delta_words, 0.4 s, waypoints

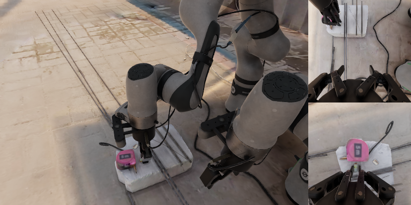R -34 653 551, 0 100 1, -22 -1 98, 22. L 182 551 390, -9 98 19, 90 0 44, 89. Camera 742, 0 60 80, 100 0 0

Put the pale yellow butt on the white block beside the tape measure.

R left 5 up 67 away 20 tipaway 0 open 8 L right 0 close 1
